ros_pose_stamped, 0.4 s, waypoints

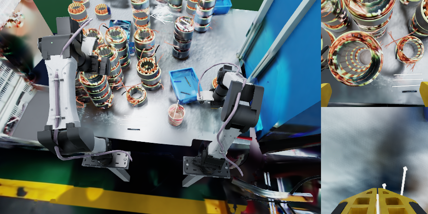R 315 -272 42, 1 3 -100, 100 4 1, 0. L 278 273 318, 47 1 -88, 1 -100 -1, 94. Camera -177 -14 878, 48 2 -88, 8 -100 2
right_pose: {position: {x: 0.3146, y: -0.2718, z: 0.0420}, orientation: {x: -0.691, y: -0.723, z: -0.013, w: 0.006}}
right_gripper: {position: 0.0000}
left_pose: {position: {x: 0.2781, y: 0.2731, z: 0.3178}, orientation: {x: -0.970, y: -0.003, z: -0.242, w: 0.004}}
left_gripper: {position: 0.0940}

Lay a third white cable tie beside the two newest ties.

right_pose: {position: {x: 0.3020, y: -0.2707, z: 0.0231}, orientation: {x: -0.691, y: -0.722, z: 0.004, w: 0.018}}
left_pose: {position: {x: 0.2781, y: 0.2731, z: 0.3180}, orientation: {x: -0.970, y: -0.004, z: -0.242, w: 0.004}}
